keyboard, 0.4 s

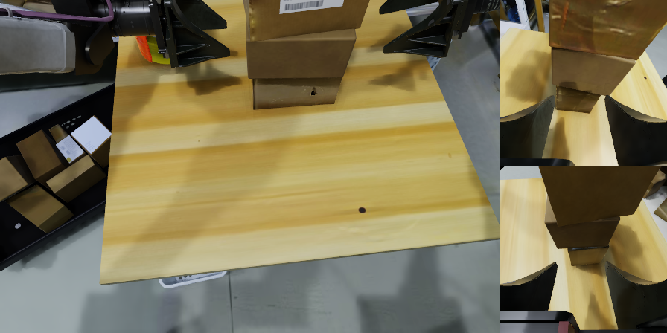R 190 364 402, -95 29 9, 6 -8 99, 69. L -56 388 416, 99 6 9, 10 -16 -98, 69. Camera 528, -2 90 44, 100 3 0

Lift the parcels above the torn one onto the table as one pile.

R> a11 f14 w6 i2 q2 j1 L> d2 f3 w1 i1 e2 l2 x1
